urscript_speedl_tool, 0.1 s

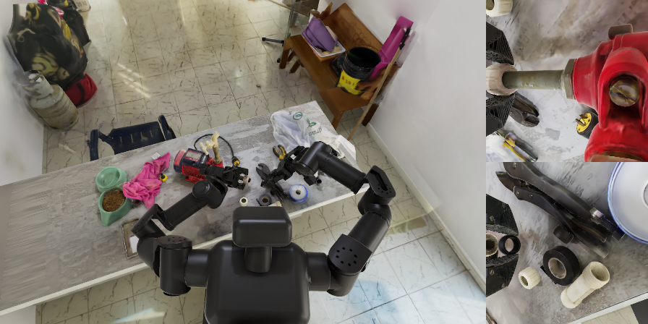R 86 1163 589, -62 78 -11, -28 -35 -89, 25. L 1 1170 616, 46 83 32, 26 -47 85, 38. Camera 1228, -1 85 52, 100 1 0

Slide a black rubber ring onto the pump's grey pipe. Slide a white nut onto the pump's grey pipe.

speedl(in_tool([-0.033, -0.003, 0.023, 0.00, 0.00, 0.00]), a=5) # right
rq_move(255) # right
speedl(in_tool([0.027, 0.001, -0.012, 0.00, 0.00, 0.00]), a=5) # left
rq_move(255) # left
